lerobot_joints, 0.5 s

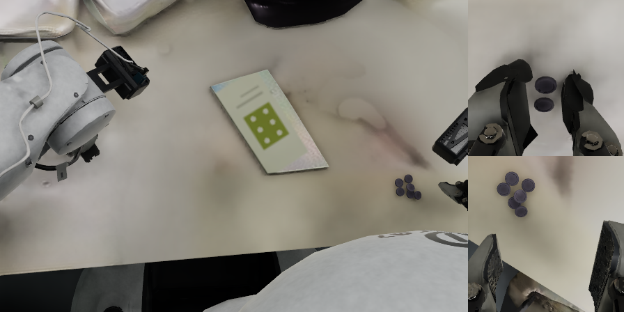R joints -126 -47 101 -136 -61 -20 70, 218 -294 114, 27 13 -96, 70 -70 10, 61. L joints 64 -42 -34 -100 49 -6 -71, 282 259 13, 0 0 -100, -77 -64 0, 18. Camera 139 196 842, 14 -20 -97, -3 -98 20
{"right_j1.pos": -126.5, "right_j2.pos": -46.7, "right_j3.pos": 100.6, "right_j4.pos": -135.9, "right_j5.pos": -61.4, "right_j6.pos": -19.7, "right_j7.pos": 69.9, "right_grip.pos": 51, "left_j1.pos": 64.4, "left_j2.pos": -42.1, "left_j3.pos": -34.2, "left_j4.pos": -100.0, "left_j5.pos": 48.6, "left_j6.pos": -6.0, "left_j7.pos": -70.8, "left_grip.pos": 15}

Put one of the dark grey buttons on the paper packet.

{"right_j1.pos": -126.5, "right_j2.pos": -46.7, "right_j3.pos": 100.6, "right_j4.pos": -135.9, "right_j5.pos": -61.4, "right_j6.pos": -19.7, "right_j7.pos": 69.9, "right_grip.pos": 50, "left_j1.pos": 64.1, "left_j2.pos": -42.3, "left_j3.pos": -33.7, "left_j4.pos": -99.4, "left_j5.pos": 48.7, "left_j6.pos": -5.9, "left_j7.pos": -70.4, "left_grip.pos": 15}
